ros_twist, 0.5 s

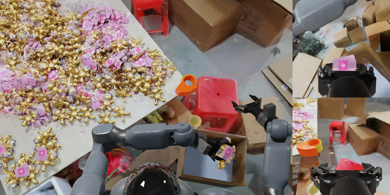R 537 -468 395, 75 28 -60, 35 -94 0, 103. L 239 -365 421, -14 -79 -59, -75 48 -46, 75. Camera 35 4 1595, 38 2 -92, 3 -100 -2

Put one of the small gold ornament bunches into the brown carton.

right_twist: {linear: {x: 0.000, y: 0.000, z: 0.000}, angular: {x: 0.00, y: 0.00, z: 0.00}}
right_gripper: {position: 0.103}
left_twist: {linear: {x: -0.001, y: -0.003, z: -0.145}, angular: {x: 0.10, y: 0.04, z: 0.09}}
left_gripper: {position: 0.034}
